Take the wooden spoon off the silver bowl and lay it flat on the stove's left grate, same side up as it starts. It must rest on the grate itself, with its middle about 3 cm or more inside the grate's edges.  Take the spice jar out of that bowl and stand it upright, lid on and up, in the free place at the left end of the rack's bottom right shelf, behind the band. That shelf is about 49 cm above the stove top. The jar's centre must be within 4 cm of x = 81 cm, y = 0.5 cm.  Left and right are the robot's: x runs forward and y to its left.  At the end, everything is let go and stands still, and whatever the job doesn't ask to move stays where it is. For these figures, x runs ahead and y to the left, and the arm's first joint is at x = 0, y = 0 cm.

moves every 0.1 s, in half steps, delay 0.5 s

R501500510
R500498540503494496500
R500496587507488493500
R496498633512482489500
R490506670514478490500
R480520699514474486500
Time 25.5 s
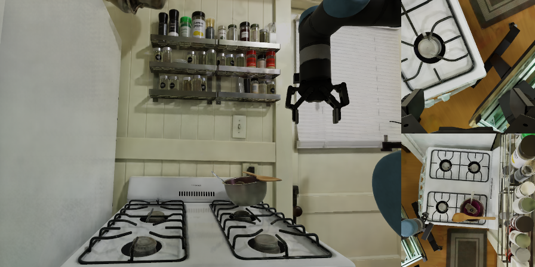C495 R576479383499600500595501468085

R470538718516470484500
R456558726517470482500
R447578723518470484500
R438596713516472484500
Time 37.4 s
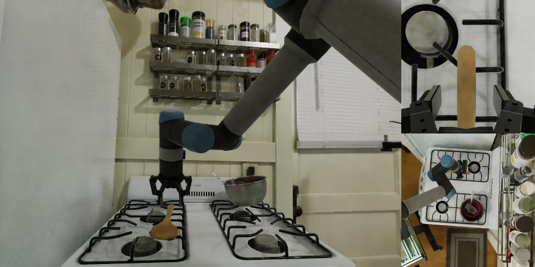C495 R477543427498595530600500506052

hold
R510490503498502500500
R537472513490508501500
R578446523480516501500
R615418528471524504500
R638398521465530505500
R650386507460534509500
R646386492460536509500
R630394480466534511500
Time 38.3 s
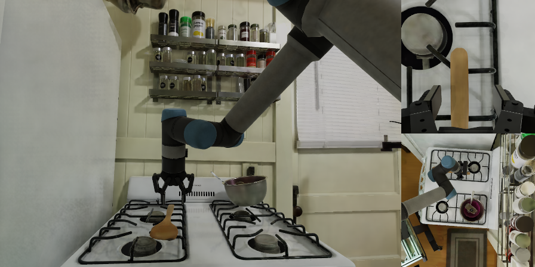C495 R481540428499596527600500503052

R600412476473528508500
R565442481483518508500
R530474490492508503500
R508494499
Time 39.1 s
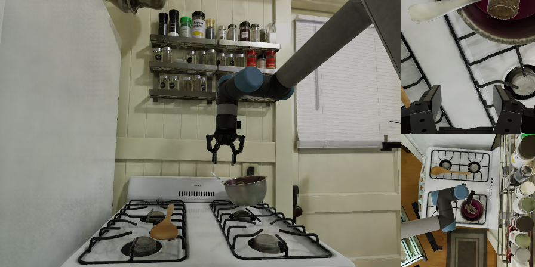C495 R522508428493599490595503469052

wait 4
R523516536492508501500
R581548614473522504500
R643578677456536508500
R647578664460536511500
R587544585479520507500
R527514524494506503500
hold
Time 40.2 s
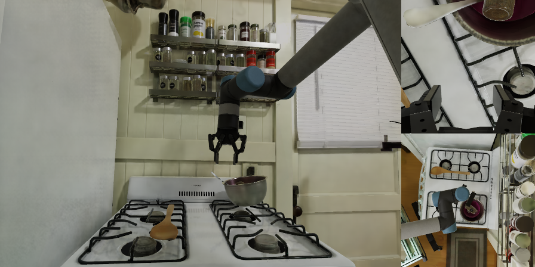C495 R525509431492599486594503466052

hold
hold
hold
R498512500
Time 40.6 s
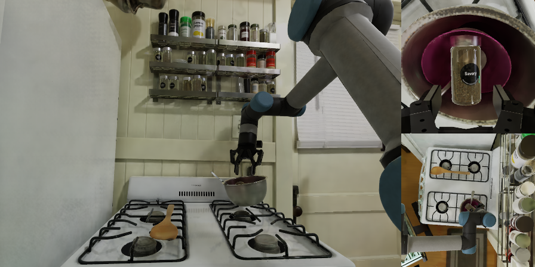C495 R545520454484594469586499450052

R498524500498500502500
R496534499
R496530499496498501500
R496532497
R497534495
R497536494
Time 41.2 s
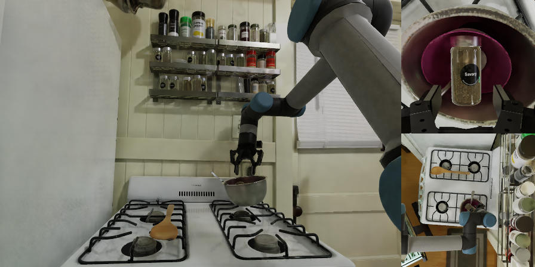C495 R545520454483594469586499450052

R497532494
R497532494
R495534493
R495538493
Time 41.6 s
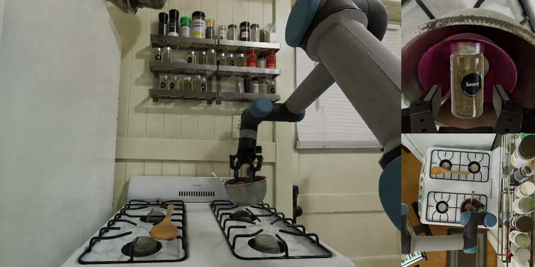C495 R545526455483593467587498450052

R495534493
R495526493
R495520493
R497514494
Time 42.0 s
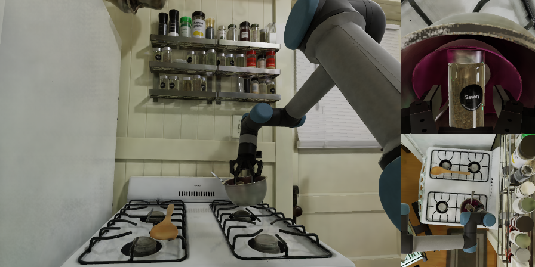C495 R545531454483593467587498450052

R497510495
R497506495
R497504495
R499502496
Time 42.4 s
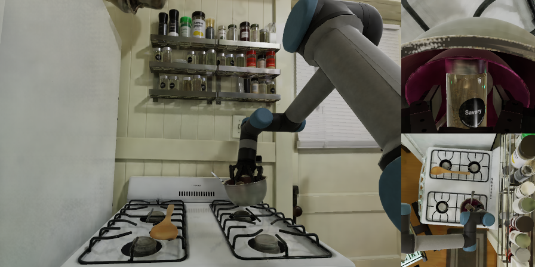C495 R544536454483593467587498450052

R498502498
hold
hold
R498500500500500500460
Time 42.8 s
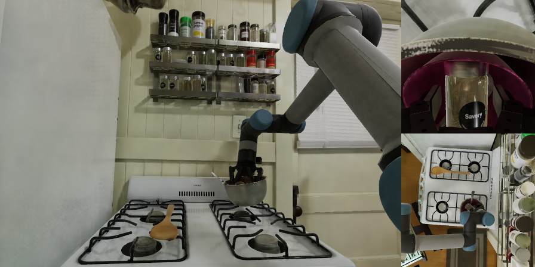C495 R544537453483593467587498450052

R498500500500500500460
R500500500500500500460
R500500500500500500460
R500500500500500500460
R500498500500500500460
R500486500
R500476500
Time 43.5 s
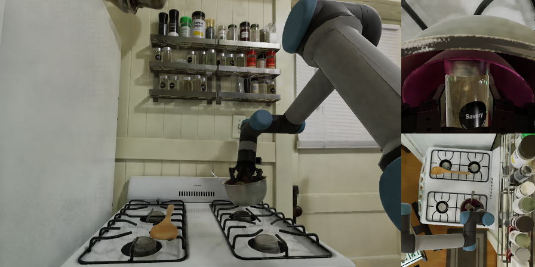C495 R544537453483593467587498451040

R500464500
R500468502
R500466502
R500464502
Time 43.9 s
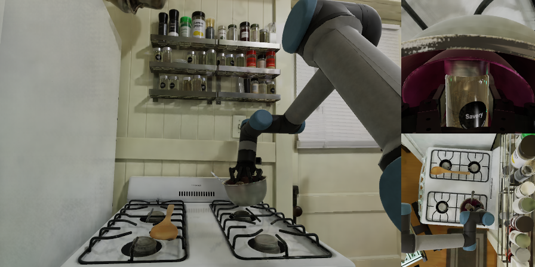C495 R544537453483593467587498451040

R500458502
R499460504
R500460502512498500490
R500458500521498497490
